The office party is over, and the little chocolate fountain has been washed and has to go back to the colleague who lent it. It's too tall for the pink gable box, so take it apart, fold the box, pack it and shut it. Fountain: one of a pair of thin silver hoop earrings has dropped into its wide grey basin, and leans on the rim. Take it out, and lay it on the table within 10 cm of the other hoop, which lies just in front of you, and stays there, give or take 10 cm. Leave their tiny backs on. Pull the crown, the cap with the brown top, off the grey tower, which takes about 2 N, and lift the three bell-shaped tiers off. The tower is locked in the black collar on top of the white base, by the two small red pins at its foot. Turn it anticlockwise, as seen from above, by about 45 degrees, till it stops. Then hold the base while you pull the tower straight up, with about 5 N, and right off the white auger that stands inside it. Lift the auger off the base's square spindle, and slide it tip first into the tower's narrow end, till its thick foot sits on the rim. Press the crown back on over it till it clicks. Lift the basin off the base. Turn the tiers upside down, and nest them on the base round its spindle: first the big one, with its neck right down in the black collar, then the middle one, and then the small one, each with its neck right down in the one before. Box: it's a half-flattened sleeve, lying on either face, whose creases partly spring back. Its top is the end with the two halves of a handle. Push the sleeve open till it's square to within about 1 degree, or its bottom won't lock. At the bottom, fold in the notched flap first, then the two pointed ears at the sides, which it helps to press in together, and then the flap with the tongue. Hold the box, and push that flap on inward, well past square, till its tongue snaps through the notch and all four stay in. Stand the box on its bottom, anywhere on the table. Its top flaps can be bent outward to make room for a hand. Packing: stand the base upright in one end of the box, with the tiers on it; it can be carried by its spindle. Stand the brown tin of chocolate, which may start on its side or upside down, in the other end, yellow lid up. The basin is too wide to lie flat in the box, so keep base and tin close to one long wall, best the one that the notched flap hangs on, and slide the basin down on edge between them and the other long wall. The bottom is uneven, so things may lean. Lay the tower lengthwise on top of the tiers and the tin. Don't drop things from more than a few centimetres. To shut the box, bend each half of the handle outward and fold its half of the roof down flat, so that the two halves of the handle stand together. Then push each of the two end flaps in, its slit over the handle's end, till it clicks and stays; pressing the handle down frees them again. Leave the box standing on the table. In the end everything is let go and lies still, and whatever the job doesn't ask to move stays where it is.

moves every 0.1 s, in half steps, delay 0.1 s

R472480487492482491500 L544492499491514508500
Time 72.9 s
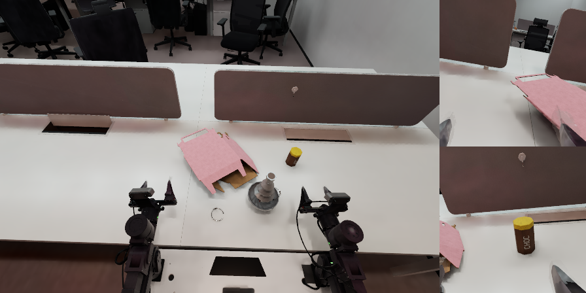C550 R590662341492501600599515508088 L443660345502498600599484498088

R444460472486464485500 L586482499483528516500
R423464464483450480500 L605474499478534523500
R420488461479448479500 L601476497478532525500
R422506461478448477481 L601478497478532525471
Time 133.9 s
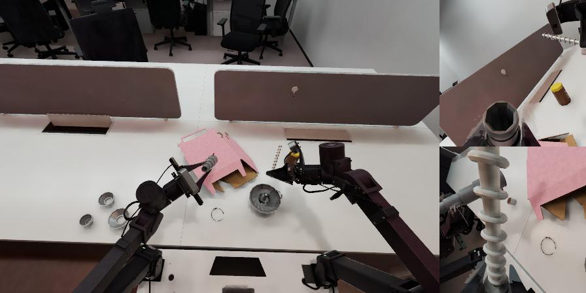C550 R533627335409540511541590512017 L492628342580483557556555438026

R392414444385478513490
R391414446384478504490
R391412446384478496490
R393412446387476493490
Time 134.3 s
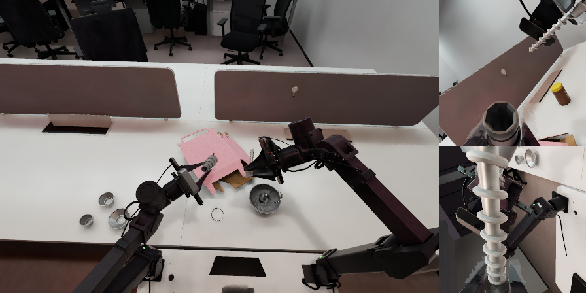C550 R511612325410531470542578454017 L492628342580483557556555438026

R394416449416482493490
R392418450443488495490
R412442460475496501490
R431474473491502503490
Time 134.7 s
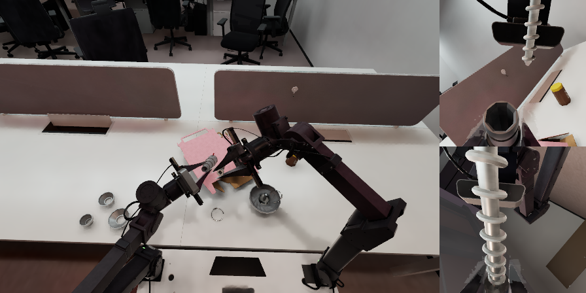C550 R494602316414520453549558435017 L492628342580483557556555438026

R442496484499508502490
R443500482503506503490
R462494493505506504490
R482494503505506504490
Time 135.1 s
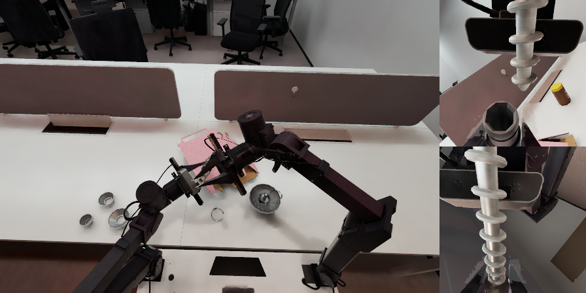C550 R485603311414520453549556433017 L492628342580483557556555438026

R495490509505506504490
R496488507505504506490
R498488508505504506490
R498488506505504506490
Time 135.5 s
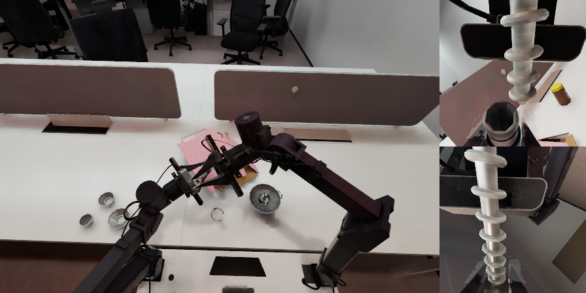C550 R484603312413520454548556433017 L492628342580483557556555438026

R499490504
R501492502
R499494502
R500496500
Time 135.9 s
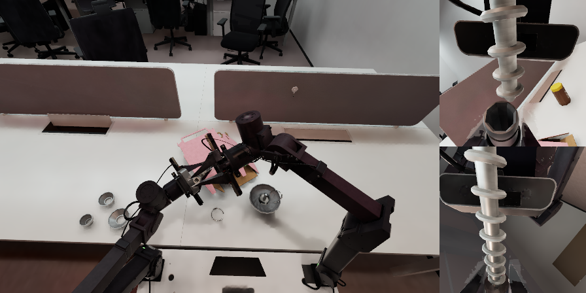C550 R484603312413520456547558433017 L492628342580483557556555438026

hold
hold
hold
hold
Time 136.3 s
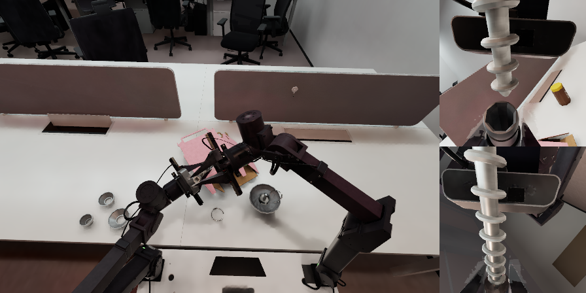C550 R484602313412519456546558433017 L492628342580483557556555438026

hold
R500504506499498502490
R501506511499496504490
R502508513498494506490
R501512511496492505490
R500518515498494501490
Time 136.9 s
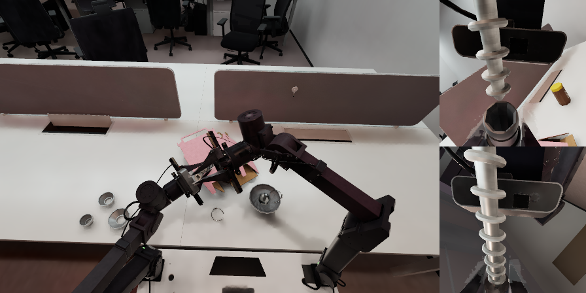C550 R485603315412517455546559433017 L492628342580483557556555438026

R501522517
R502526521
R502530521
R500542535
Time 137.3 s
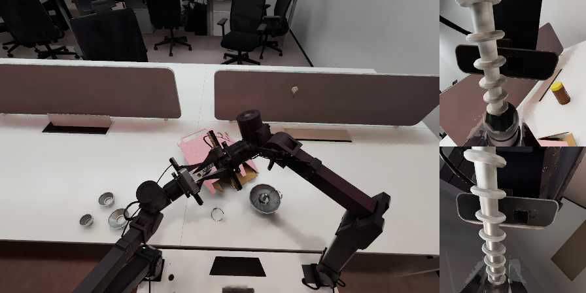C550 R485607318413516453547559434017 L492629342580484558556554438026

R499552544 L499492498
R503550545 L498494499
R504546541 L501496498
R504546541
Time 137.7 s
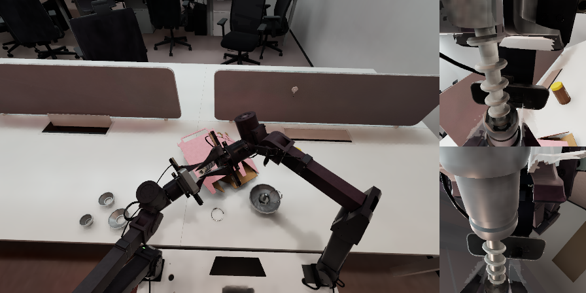C550 R486614325414515451547559435017 L491630343579484559557554438026

R501554546 L501494496
R498546541 L502490494505502497490
R499526518 L501496498
R499506502502500501519
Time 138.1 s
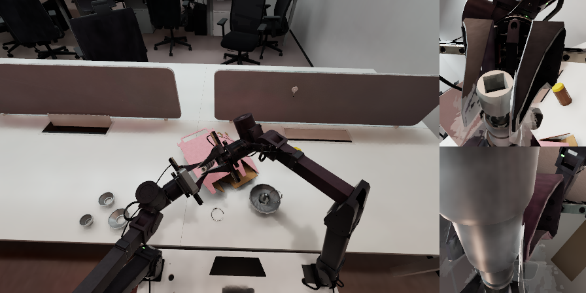C550 R486620331413516453547558434017 L491628342580482557557555439026

R500504500500498500519 L499504502
R500504500500498500515 L499506502
L499506504
L498506506
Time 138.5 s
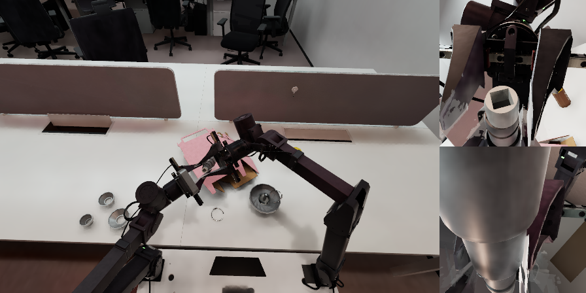C550 R486621331413516453547559434035 L492628341580482557556555438026

L498504506
L499502504
L500502500
hold
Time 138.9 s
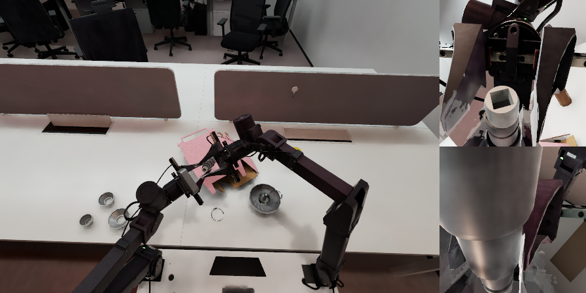C550 R486621331413516453547559434035 L491628342580482558557555438026

R526496512
R550490528
R572502530501506490500
R583516523502510480500
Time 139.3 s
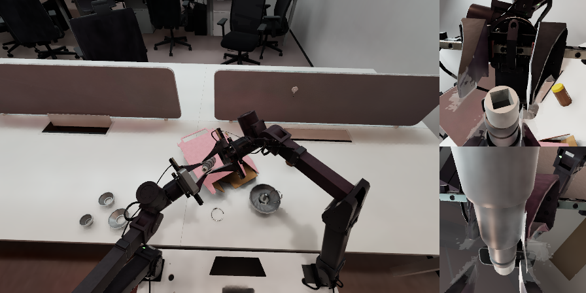C550 R496619337413519455547558433035 L492628342580482558557555438026

R594548506504518453500 L451510525481472492490
R606576497506528433500 L401520549463444484490
R616586489507532421483 L370530569451424477490
R620582491510534419482 L368536569447422475490
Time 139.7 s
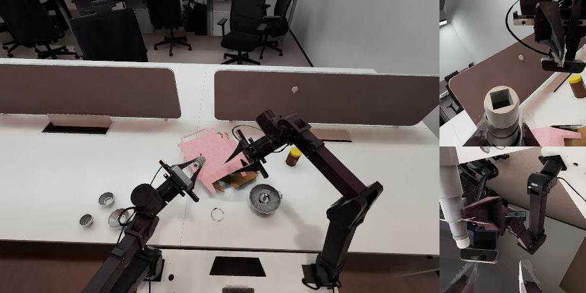C550 R516631337420553471554541426024 L475632350554491584580537453026

R621586493512532418489 L367532564452422473490
R623588494513532416500 L367532560456420472490
R625584494515530417500 L366540555465418471490
R626582497517530417500 L368548550471416472490
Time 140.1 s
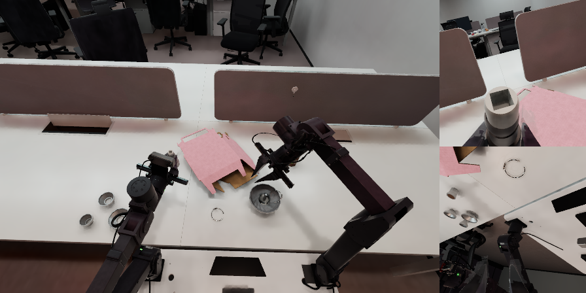C550 R538645335453587489556520419018 L450639361504511599599514494026

R626582497519528416500 L368552543477414474490
R628580497521524417500 L369548539482412476490
R589590525528522415500 L367546539490412478490
R549598553535518412500 L369542539493412481490
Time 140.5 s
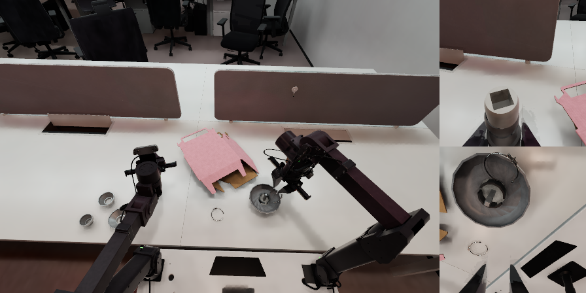C550 R556658334495600502552505415018 L429650369460527588591506540026

R504604575529514433500 L369540537498426485490
R485598583521510458500 L372540536500440487490
R489556555515506479500 L375544539502466492490
R499518525509504490500 L380544543505484497490
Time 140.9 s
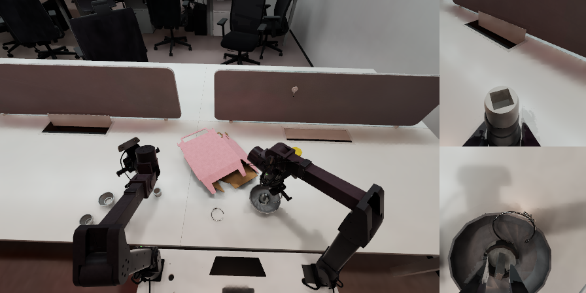C550 R553677347524596513549500413018 L405660376431534564569503572026

R511496505506502494500 L419538534506498500490
R512496502504502493500 L459530525506502502490
R512496502504502493500 L487526515506504502490
R513496500502502492500 L496530507
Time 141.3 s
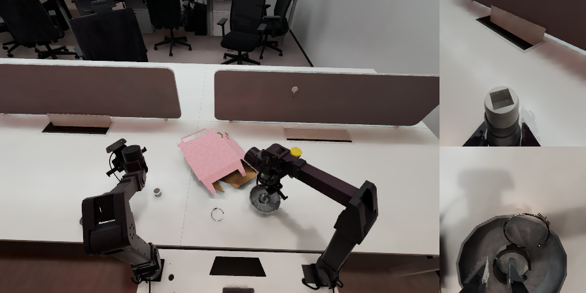C550 R553676347525596515549501413018 L394668381430534563568501574026

R509498499 L498528501
R506500500 L499528502
R502500501 L499516502
hold
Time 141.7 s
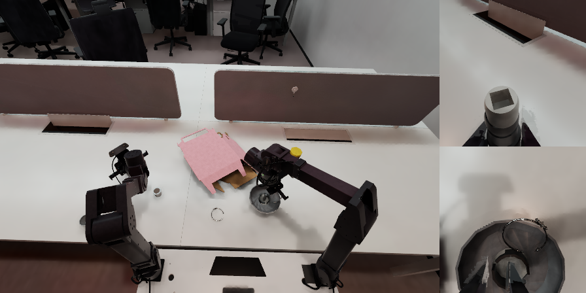C550 R554676347527595515548500412018 L394673381430533564568501574026

hold
hold
R506522502504500493500 L499500502500500500529
R509542505508502488500 L498498501500500500529
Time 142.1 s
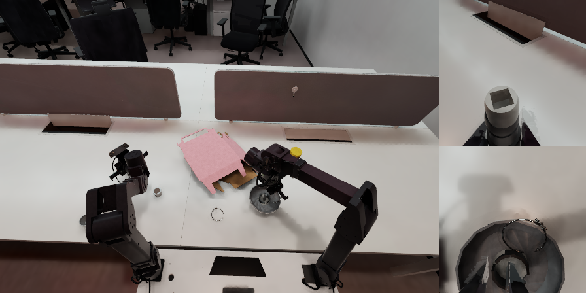C550 R555677347529594515548499412018 L394673381431533564568501573033

R508550509508502488500 L498500499500500500520
R506546514509504490500
R507538512506502494500 L523494480
R507532511 L544484459
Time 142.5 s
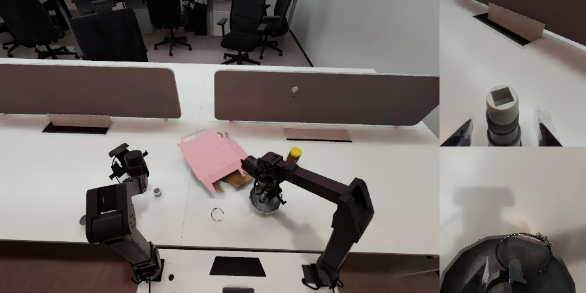C550 R557686348536591519547499412018 L394673380430532564568501573053

R507528511 L567490439489512496500
R509528511 L577504425478522491500
R506518508 L593526413462538486500
R503508505 L604542406455550482500
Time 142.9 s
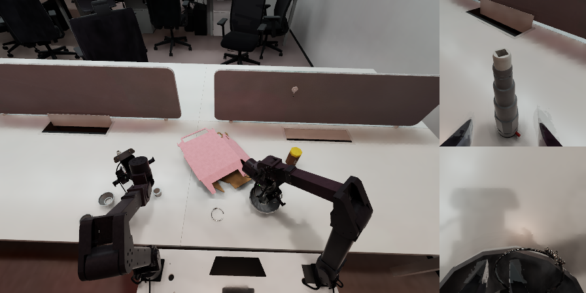C550 R558690349536591519546500411018 L408670367441540570577504564053

R499502504500498500482 L609552402450556480507
R499502502500498500482 L611554398448556478507
R497504503502500501493 L597574408449558476500
R497504503 L584594417450560472500
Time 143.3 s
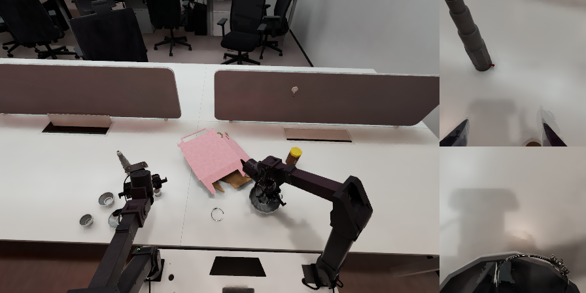C550 R559690349537591520547500412002 L428677351474565571595505531059

R496504501 L551570449466540481500
R496502501 L526530477484518491500
R496502501 L506506494496504499500
R496502501 L502504494
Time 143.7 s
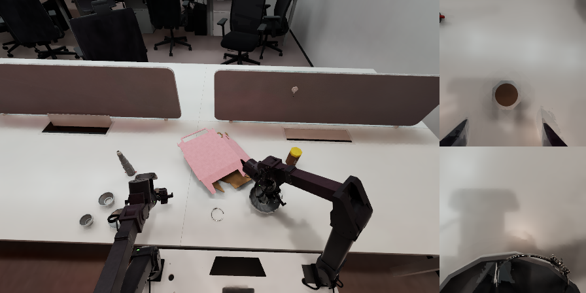C550 R559690349537591520547500412002 L434685345491576565599500514059

R496502501 L502504494
R496502499 L502506494
R496502499 L501504496
R498502499
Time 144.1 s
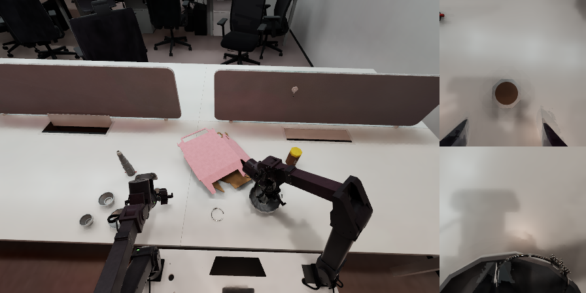C550 R559690349537591520547500412002 L434685345491576564599500514059

hold
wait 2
R498486499 L496524520
R498472499 L492546539500498500500
R501444498 L491542543
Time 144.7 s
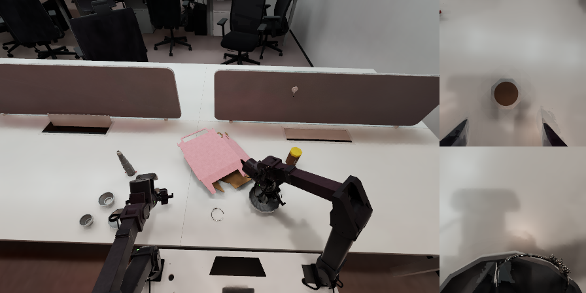C550 R557688350535591520547502412002 L434692347491579561599500514059

R508424494 L492524541506498500500
R482430476493486502498 L493518536506498500500
R454446459490472505498 L494522532
R429468445487462509498 L495512522
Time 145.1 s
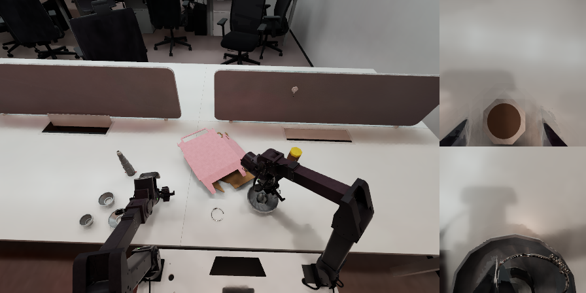C550 R551679347530593521553502415002 L433697352491578562599500514059

R419480444486458510498 L496500513
R413490442485458514498 L498494508504498501465
R416496447486456512498 L497496503502498501465
R418508452488456513498 L499496504502498501477
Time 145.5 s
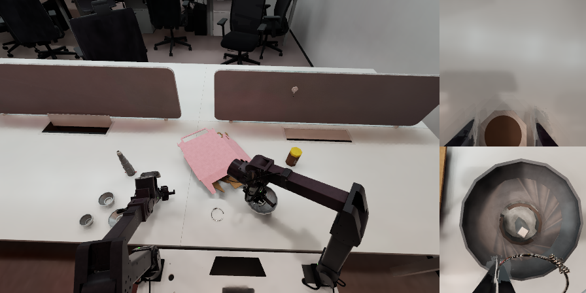C550 R530679336512598517575502434002 L432697354490578562599500515034

R420520455488454513498 L499496504502498499491
R425538458490452514498 L499496504502500499491
R428550461490452514498 L499498504502500501490
R433560465492454514498
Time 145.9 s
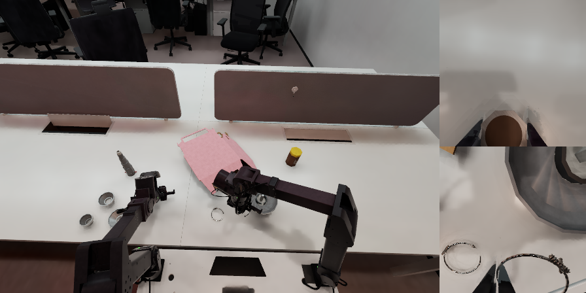C550 R516686328499599511589506454002 L432697354490577563599500515034

R437566468492456514498
R460554481497468510498
R483540495501482504498
R501530504502492501498
